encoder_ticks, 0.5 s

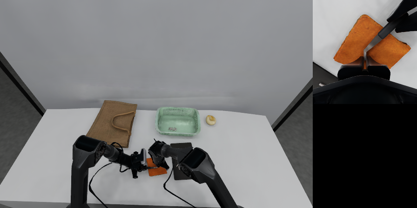R joints 42 138 -89 -5 44 92, 307 4 24, 4 -3 -100, 66 75 0, 4. L joints -17 127 -45 86 -32 -21, 284 90 28, 7 -60 -80, 100 10 2, 13. Camera -89 -12 989, 67 4 -74, 4 -100 -2
2527,3615,1040,1991,2552,3094,4,1858,3493,1531,3022,1681,1810,13

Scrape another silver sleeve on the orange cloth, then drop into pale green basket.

2397,3583,922,1984,2631,2644,0,1869,3469,1551,3020,1667,1819,0
